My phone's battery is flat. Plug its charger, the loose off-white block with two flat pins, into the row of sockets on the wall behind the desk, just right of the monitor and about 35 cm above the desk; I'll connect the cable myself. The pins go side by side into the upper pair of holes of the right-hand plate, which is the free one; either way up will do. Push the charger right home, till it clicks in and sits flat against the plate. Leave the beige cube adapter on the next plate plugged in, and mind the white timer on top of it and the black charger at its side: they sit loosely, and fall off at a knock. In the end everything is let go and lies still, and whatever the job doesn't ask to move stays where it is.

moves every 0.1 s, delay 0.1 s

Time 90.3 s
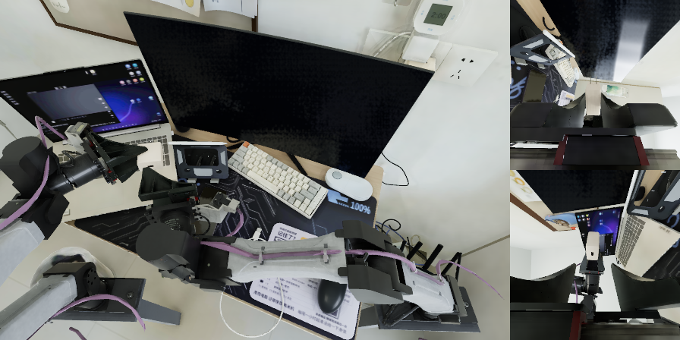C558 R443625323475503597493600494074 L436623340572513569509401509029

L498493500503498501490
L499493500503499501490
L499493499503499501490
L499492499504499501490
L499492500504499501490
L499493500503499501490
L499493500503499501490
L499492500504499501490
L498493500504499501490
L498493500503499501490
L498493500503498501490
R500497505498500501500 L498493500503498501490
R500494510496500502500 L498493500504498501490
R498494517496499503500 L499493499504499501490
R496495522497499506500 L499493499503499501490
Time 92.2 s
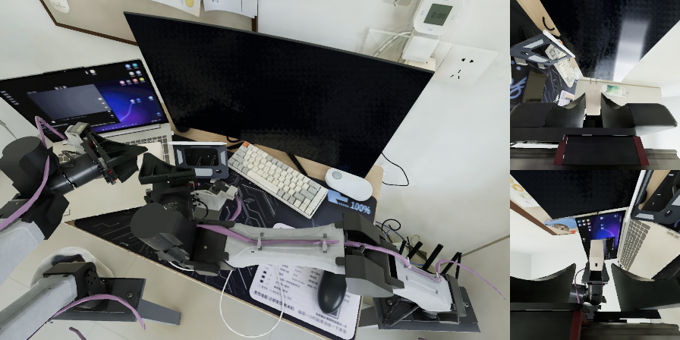C558 R442623331477506597491599492074 L436623340572513569509401509029

R496502508 L499493499503499501490
R496500509499498502500 L499492500504499501490
R496501511 L499492500504499501490
R497503510 L498493500503499501490
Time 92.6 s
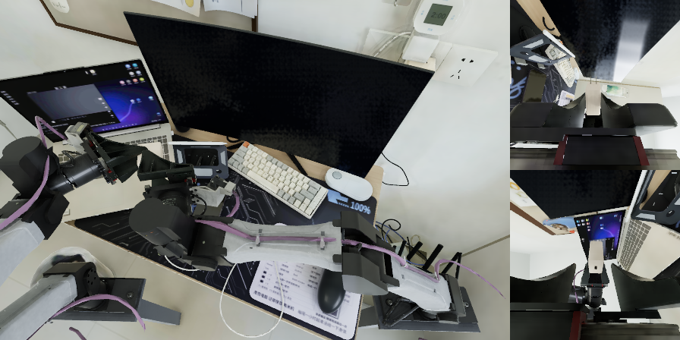C558 R441624333476506597492599492074 L436623340572513569509401509029

R497502509 L499493500503499501490
R497501507 L498493500504498501490
R498501505 L498493500504498501490
R498501504 L499493500503499501490
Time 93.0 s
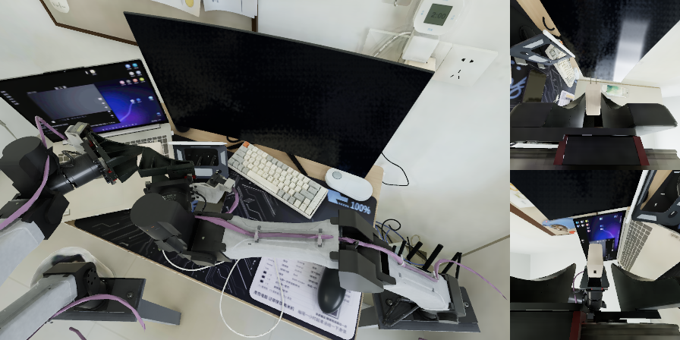C558 R441624335476506597491599491074 L436623340572513569509401509029

R499502504499498500460 L499493499503499501490
R499502504499499500460 L499492499504499501490
R499502504499499500460 L499492500504499501490
R499501503499499500465 L499493500503499501490
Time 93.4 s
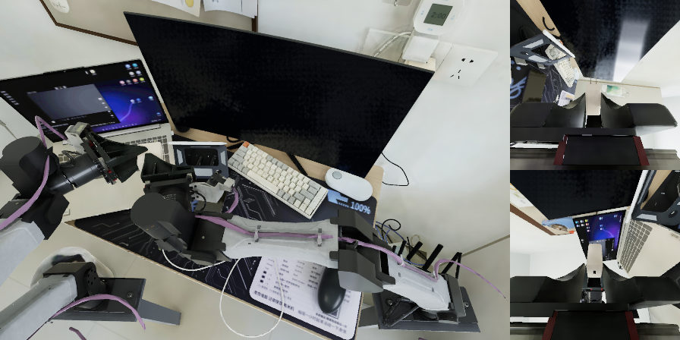C558 R441625335476507597492599491032 L436623340572512569509401509029

R500498503499499501472 L499493499504499501490
R500498503499499501472 L499493500504499501490
R500498504499499501472 L499493500504499501490
R500498504 L499493500504499501490
R500498503 L499493499504499501490
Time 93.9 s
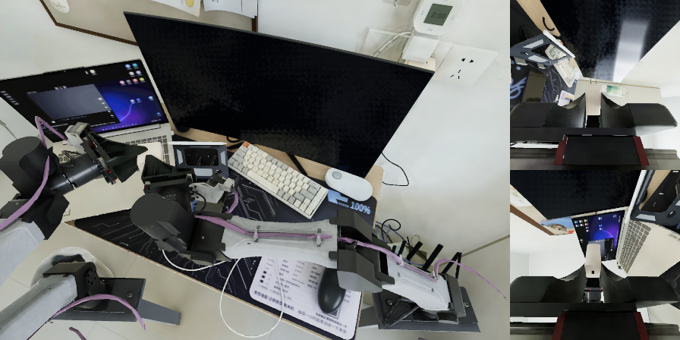C558 R441625335476507597492599491029 L436623340571512569508401509029

R500498503 L499493499504499501490
R500498503 L499493499504499501490
R500498503 L499493499504499501490
R500498504 L499494499503499501490
R500499503 L499495500503499501490
R500500503 L499496500
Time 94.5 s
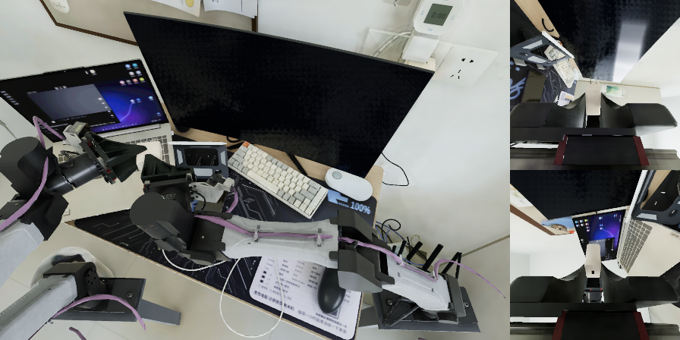C558 R440624335475507597491599491029 L435622340571512570508401508029

R501501504 L499496500
R501501503 L500496500
R501501503 L500496500
R501501504 L500497500
R501501503 L500496499
R501501503 L500496499
R501501504 L500496499
R501501504 L500496499
R501501503 L500496499
R501501503 L500496499
R501501503 L500497500
R501501504 L500497500
R501501504 L500497500
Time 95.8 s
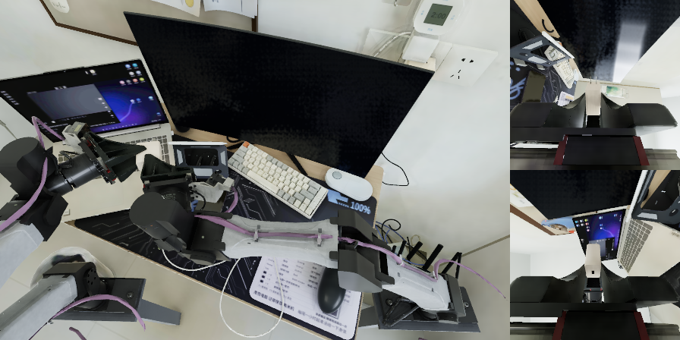C558 R440624335475507597491599491029 L435622340570512570508401508029

R501501503 L500497500
R501501503 L500497500
R501501503 L500497500
R501501503 L500497500
R501501503 L500497500502501501539
R501501503 L500497500502501501539
R501500503 L500497500501501500531
hold
R500499497
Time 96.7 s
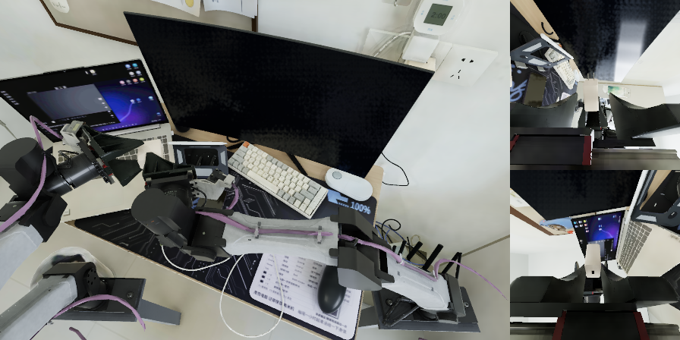C558 R441625337475508597492599490029 L435621339570511570510401505067

R499499496
R500499496
R501498493 L494499495
R502498490 L488498489
R512494486500501497490 L479496479
R523489483500502495490 L475495471
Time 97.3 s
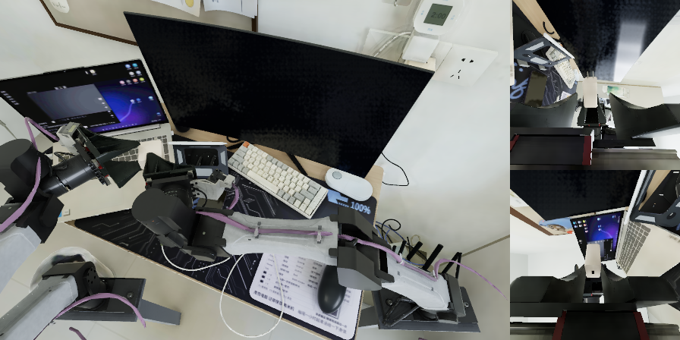C558 R441627336475509596494599490029 L432621338570511571509401507067

R526478484500502497490 L481494474502503500500
R535459484501503499490 L489494478503505501500
R542452482502503498490 L493495481502506500500
R548454482502504496490 L492498483501505500500
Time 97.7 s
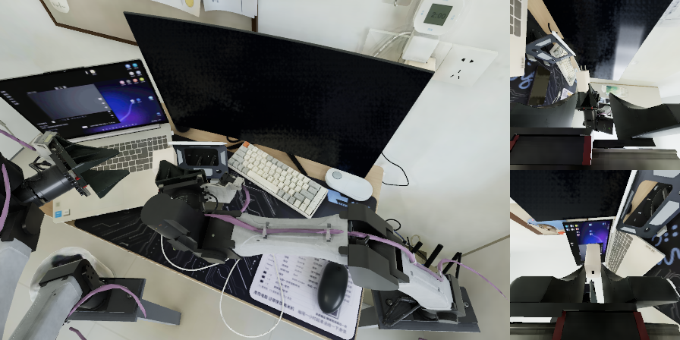C558 R448630335477513596505599488029 L425619331568511572509401507067

R536463484502503497490 L495498487502504500500
R537470484502503496490 L499498491503504501500
R541478484501502493490 L501498494502503501500
R547479483501502491490 L501499497
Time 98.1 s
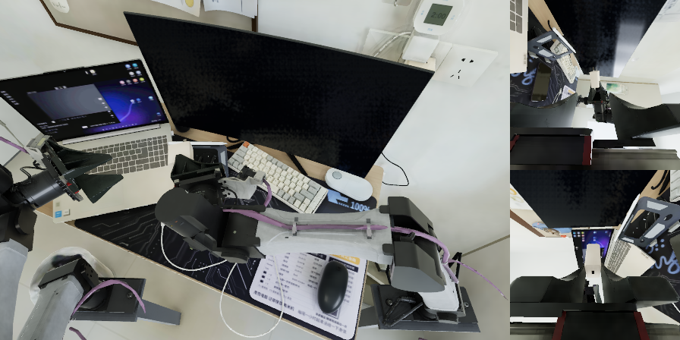C558 R460624333481515597513598487029 L423619328570510570509401505067

R536473485502502496490
R537471485503501497490
R541477483502501495490
R548482482502501491490
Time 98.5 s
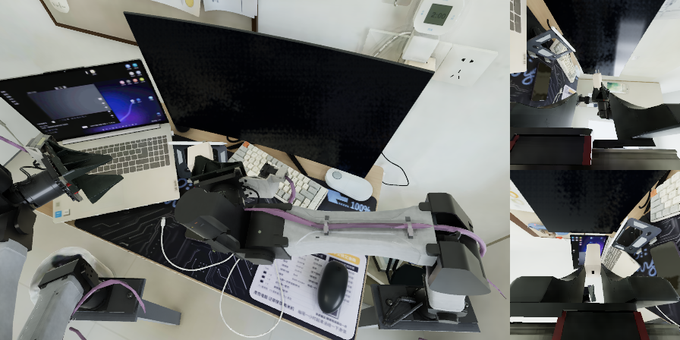C558 R472621331483518597522597486029 L423619328571510570510401504067

R536479485502501495490
R536478486503501496490
R541482485503500494490
R548486483502500490490
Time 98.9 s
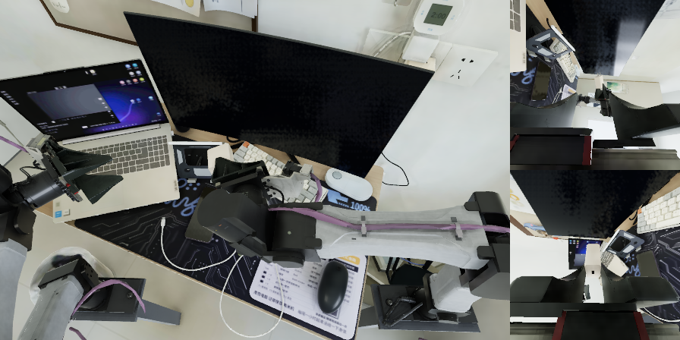C558 R483619329484520597530594485029 L423619327571510570510401504067

R537483486503500493490
R535481486503500496490
R540486485503499493490
R547488484502499491490
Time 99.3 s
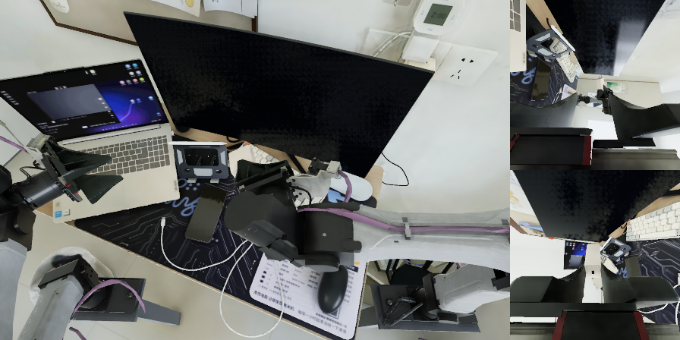C558 R495618326485523596539591485029 L423619327571510570510401504067

R536486487503499494490
R534485488503499495490
R538490487502498492490
R546490486502498491490
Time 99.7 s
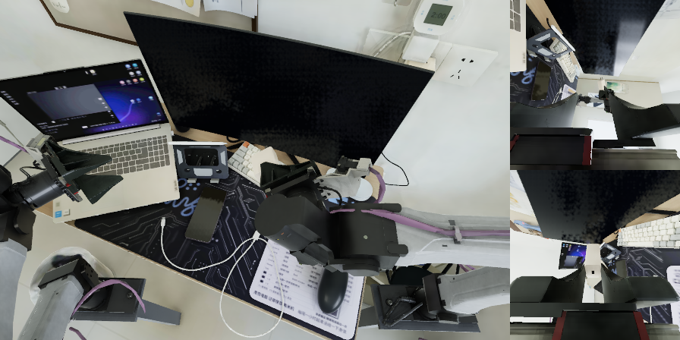C558 R506616323486525596547587485029 L423619327571510570510401505067

R534487488503498495490
R533487489503498496490
R537493489502497492490
R544493489502497490490
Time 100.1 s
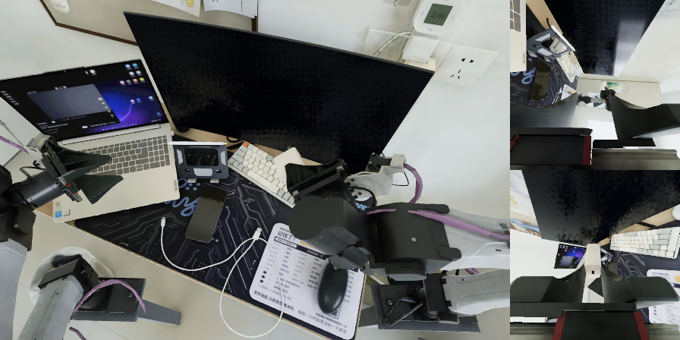C558 R518613321486526596553583485029 L423619327571510570510401505067

R532490491502497494490
R532490492502497494490
R536495493502497491490
R544495493502497490490
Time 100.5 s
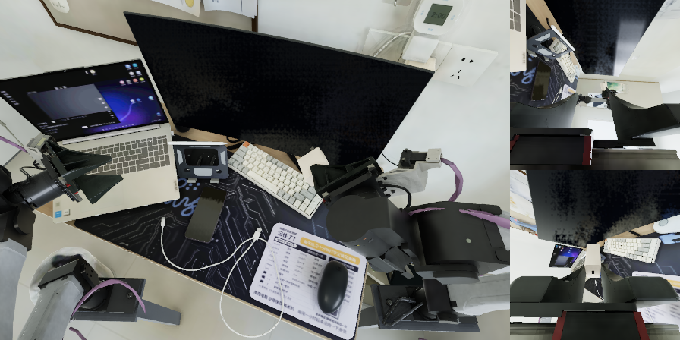C558 R530611319486527595559579486029 L423619327571510570510401505067

R533494495503498494490
R533494497503499493490
R537499498502499490490
R544498499502499489490
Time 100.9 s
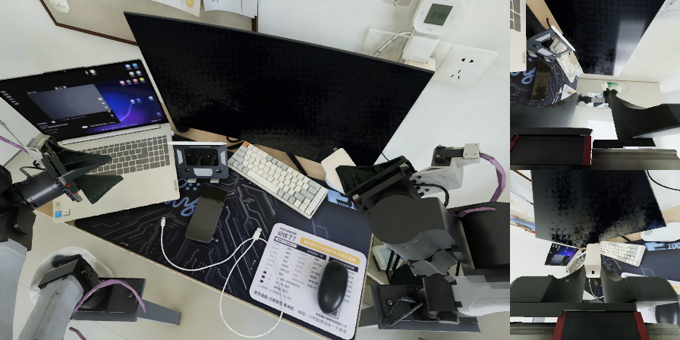C558 R541608317485528595565575488029 L423619327571510570510401505067

R534496500503500493490
R535498501503500492490
R538502502502500488490
R546502502502500486490
